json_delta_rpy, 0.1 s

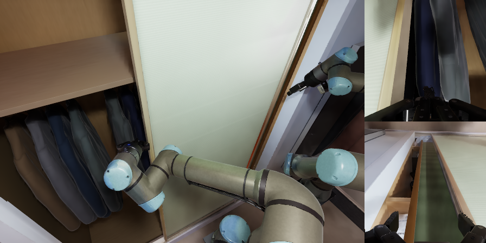R 372 -357 1418, 47 1 -88, -1 100 0, 88. L 437 521 1414, 79 -35 -50, 40 92 -1, 1. Camera -155 615 2063, 64 -34 -69, -47 -88 0

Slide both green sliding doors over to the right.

{"left": {"position": {"x": 1.7, "y": -2.4, "z": -0.4}, "rotation": {"roll": -0.1, "pitch": -0.3, "yaw": -0.7}, "grip": 0.00}}
